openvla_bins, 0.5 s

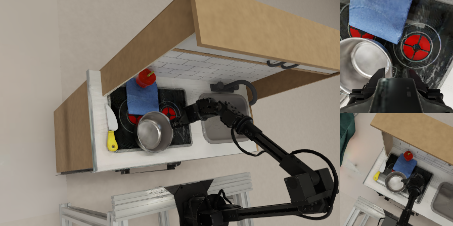R 23 26 787, -67 23 71, 67 -23 71, 33. Camera 700, 56 -21 -80

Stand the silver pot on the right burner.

127 129 129 128 128 128 146
